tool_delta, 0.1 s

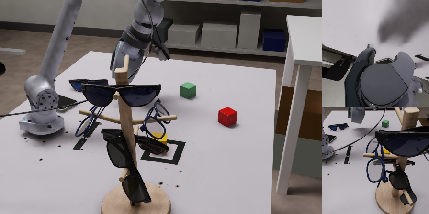R -137 510 1182, -44 88 17, 6 21 -97, 70. Camera 594, 0 48 88, 100 0 0

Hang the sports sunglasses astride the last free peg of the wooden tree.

R474452526503480511501
